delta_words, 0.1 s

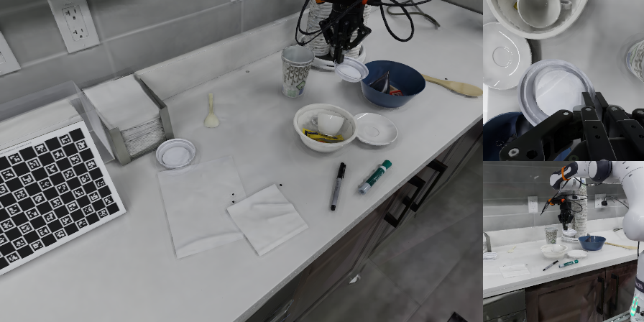R 256 444 773, 1 99 -17, -73 12 67, 9. Camera 579, 1 74 68, 100 -1 0

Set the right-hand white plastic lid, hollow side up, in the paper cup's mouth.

R left 17 up 30 near 4 tipaway 6 ccw 25 close 9
